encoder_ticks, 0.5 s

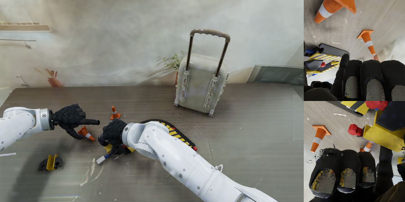R joints -63 -86 38 -75 -79 -19 17, 409 168 67, -35 40 -85, -76 -65 1, 24, tips 10 -144 198, 9 -171 189, 3 -134 103, 12 -132 88, 23 -131 82. L joints 38 -41 -10 -48 77 -37 56, 499 278 74, -5 -24 -97, 69 -71 14, 65, tips -57 121 191, -49 198 187, -32 128 99, -19 132 92, -5 139 85. Camera 79 -11 700, 67 2 -74, 0 -100 -2
1326,1069,2484,1196,1149,1837,2243,24,10,-144,198,9,-171,189,3,-134,103,12,-132,88,23,-131,82,2485,1583,1937,1507,2927,1632,2685,65,-57,121,191,-49,198,187,-32,128,99,-19,132,92,-5,139,85

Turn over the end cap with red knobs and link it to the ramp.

1343,1046,2469,1249,1132,1836,2235,0,10,-144,198,9,-171,189,3,-134,103,12,-132,88,23,-131,82,2483,1577,1938,1519,2929,1632,2691,67,-57,121,191,-49,198,187,-32,128,99,-19,132,92,-5,139,85
